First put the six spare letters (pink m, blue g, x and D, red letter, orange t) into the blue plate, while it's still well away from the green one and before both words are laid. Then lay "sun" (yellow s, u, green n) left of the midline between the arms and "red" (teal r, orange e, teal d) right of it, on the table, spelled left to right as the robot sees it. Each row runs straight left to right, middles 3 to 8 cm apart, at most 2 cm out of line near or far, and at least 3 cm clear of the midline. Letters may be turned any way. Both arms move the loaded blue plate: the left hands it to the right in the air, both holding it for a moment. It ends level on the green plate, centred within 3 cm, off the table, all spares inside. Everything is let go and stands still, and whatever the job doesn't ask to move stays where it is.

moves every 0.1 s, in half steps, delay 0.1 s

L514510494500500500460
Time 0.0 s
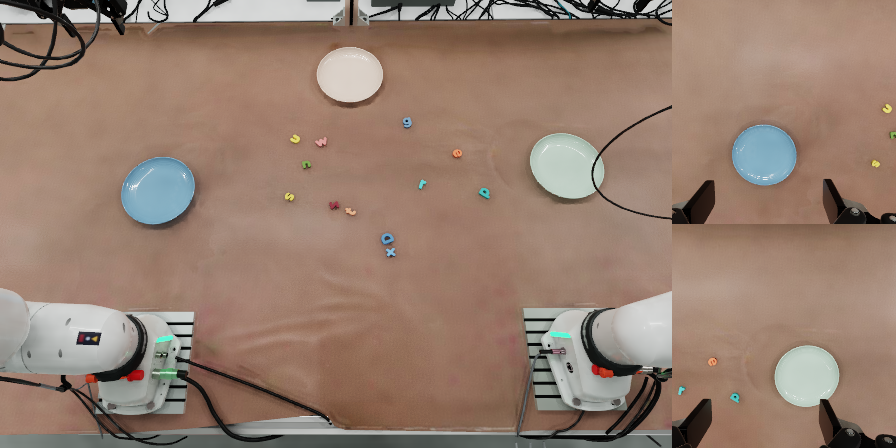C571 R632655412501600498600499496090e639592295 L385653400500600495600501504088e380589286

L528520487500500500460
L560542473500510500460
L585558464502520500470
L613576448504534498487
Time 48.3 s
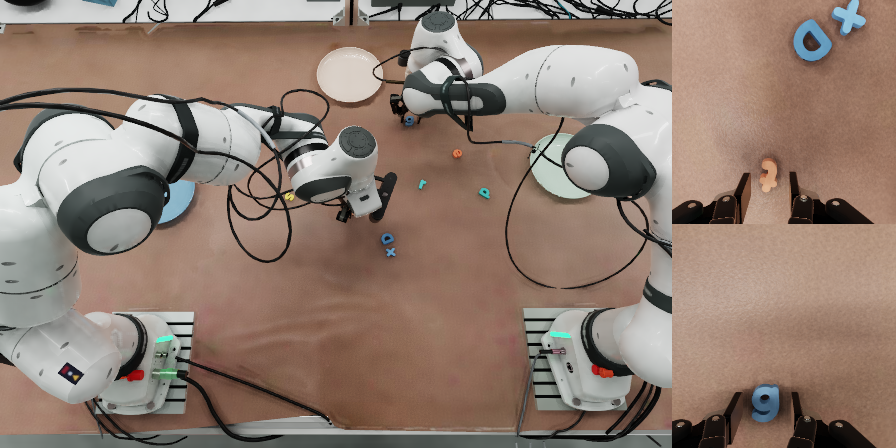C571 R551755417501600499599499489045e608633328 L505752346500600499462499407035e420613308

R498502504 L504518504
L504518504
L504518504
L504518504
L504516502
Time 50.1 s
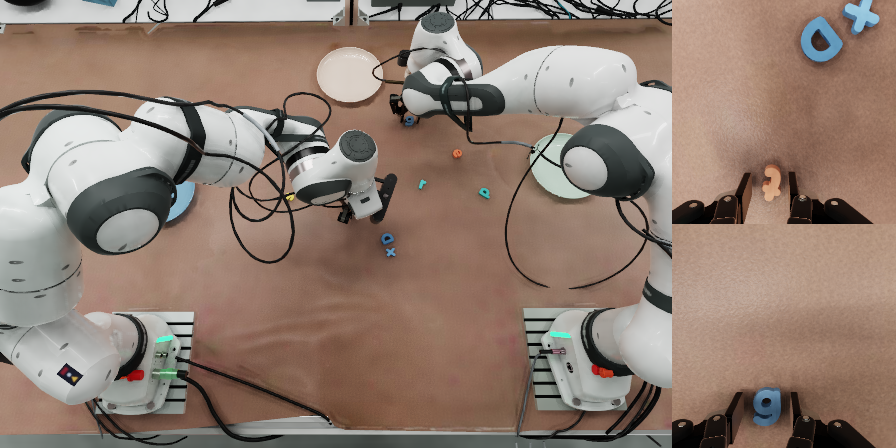C571 R551756418500600500599500489035e608633329 L506754347500600500463500407025e421614308

R500500498500500500474 L498500500500500502483
R500500498500500500478 L500500500500500502485
R500500498500500500478 L500500498500500500485
R500500498500498500478 L502500500500500500485
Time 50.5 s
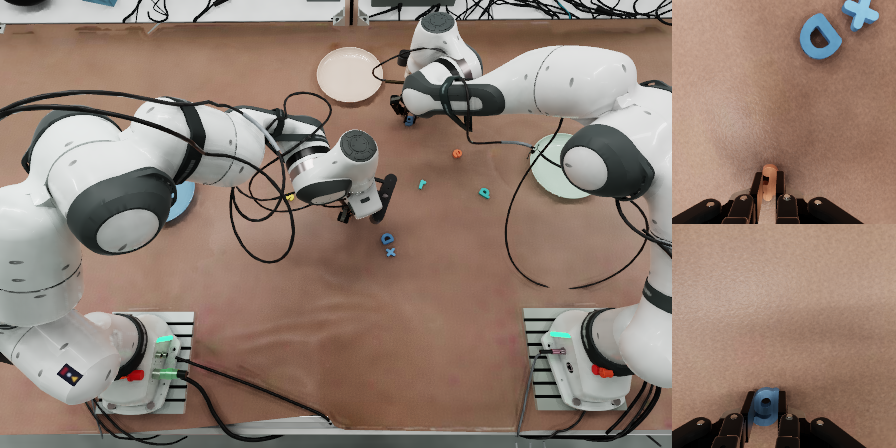C571 R551756418500600500599500489023e608633329 L505754347499600500463500407015e421614308

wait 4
R500484498 L500480500
R500470498 L500460500
R488446490498502500490 L484422500500494500490
R476424480498506500490 L468386497500488500490
R455420459498512500490 L416372496498478500490
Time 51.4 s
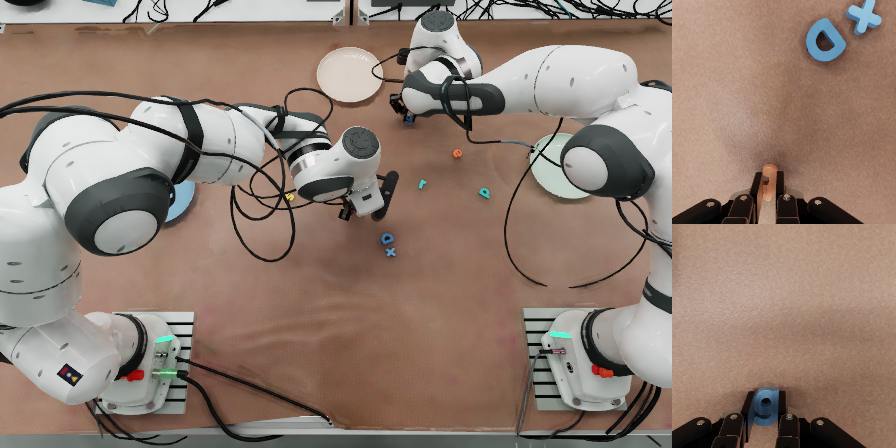C571 R550754419500600501599500489023e607632328 L506751349499600501464501407015e420613307

R437422439496516500490 L366372496496472498490
R423440425496518500490 L316406493496468498490
R422456417494518500490 L286438490496468498490
R424472415494520500490 L276466486496468498490
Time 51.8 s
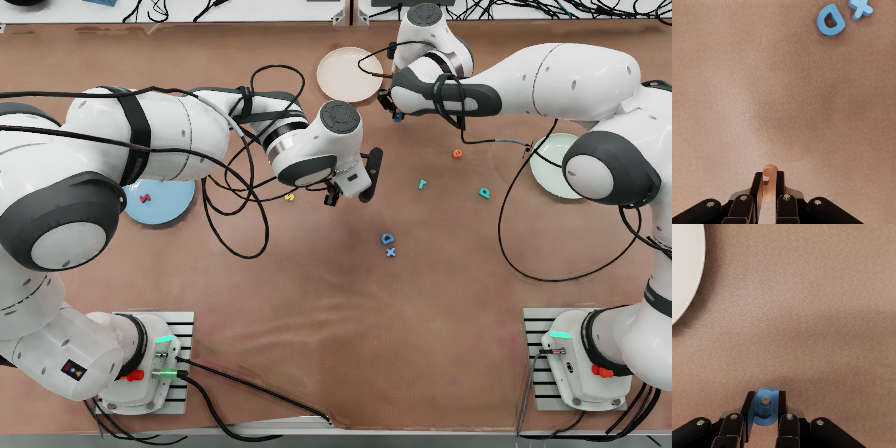C571 R539745414500600503598501482023e604629324 L492735353498600502477501403015e410602300

R428482415494520500490 L282482484498470496490
R430488417494520500490 L286490486498470494490
R429490419494520498490 L290492490500470494490
R431500421494520498490 L292490492502470494490
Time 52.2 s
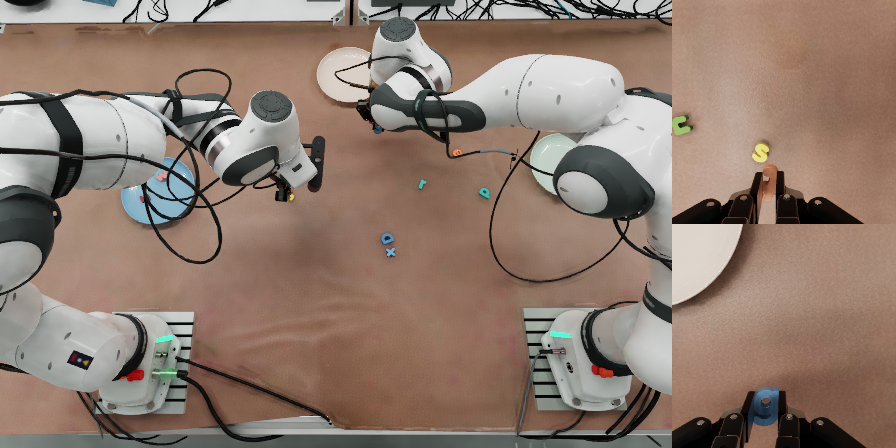C571 R525744404500600503596501474023e599628320 L462733354497600499494499400015e398593290

R429508425494520498490 L294488494502470494490
R439526439494518500490 L298486494502470494490
R445542449494518500490 L300486496504468494490
R465552469494512500490 L302490496504468494490
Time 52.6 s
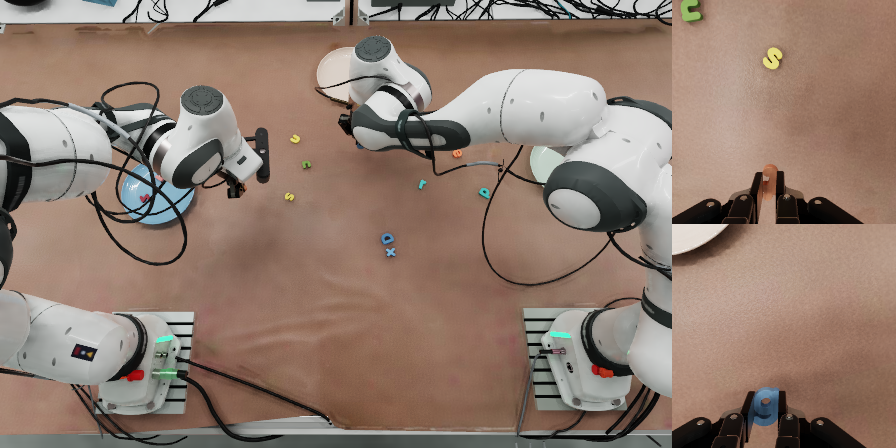C571 R513746391501600502594500465023e593630317 L428733357496600498512498401015e389588281

R476554488496510502490 L304494496504468494490
R484546502498506502490 L308512495504470492490
R490538506498506502490 L314528497504470492490
R492520506 L348558493504472494490
